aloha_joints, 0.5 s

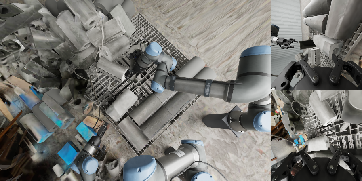R joints -57 -135 -75 -39 110 47, 713 165 319, 10 46 -88, -17 -87 -47, 87. L joints -32 -138 -88 -93 44 237, 554 511 229, 33 -82 -46, -17 43 -89, 88. Camera 458 331 1204, 17 -14 -97, -61 -79 1
[-0.565, -2.400, -1.538, -1.625, 0.766, 4.134, 1.00, -0.992, -2.362, -1.304, -0.675, 1.912, 0.826, 0.99]

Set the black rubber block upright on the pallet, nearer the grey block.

[-0.565, -2.400, -1.539, -1.625, 0.766, 4.134, 1.00, -0.985, -2.346, -1.287, -0.714, 1.876, 0.850, 1.00]
